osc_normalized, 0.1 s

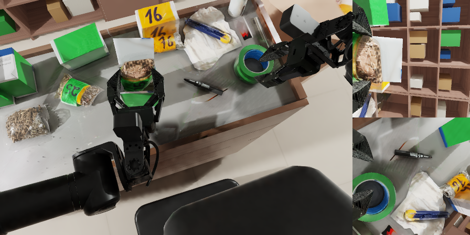R 397 -260 87, 29 41 -87, 81 -59 -1, 51. L 466 58 151, 97 -21 -10, -21 -98 3, 73. Camera 153 49 745, 26 -8 -96, -29 -96 0

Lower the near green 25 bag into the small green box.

[0.000, 0.000, 0.000, 0.000, 0.000, 0.000, -0.07, -0.002, 0.001, -0.018, 0.000, 0.000, 0.000, -0.14]
